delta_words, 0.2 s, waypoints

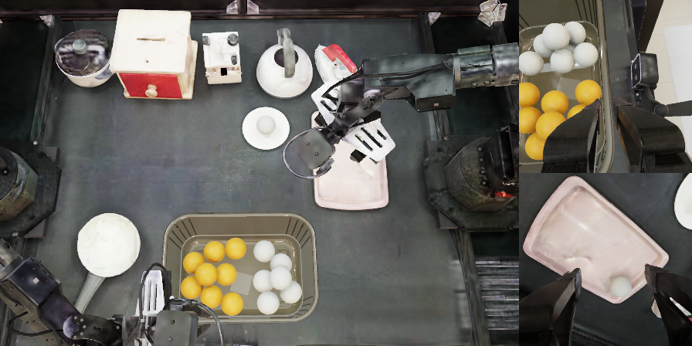R 155 728 333, -3 100 2, -67 -4 74, 56. L -77 741 34, 70 71 8, 2 9 -100, 7. Camera 867, 1 93 35, 100 -1 0

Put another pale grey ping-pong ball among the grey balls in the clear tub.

R right 55 down 55 away 85 tipnear 1 ccw 18 tipright 2 open 1 L away 1 ccw 1 close 7
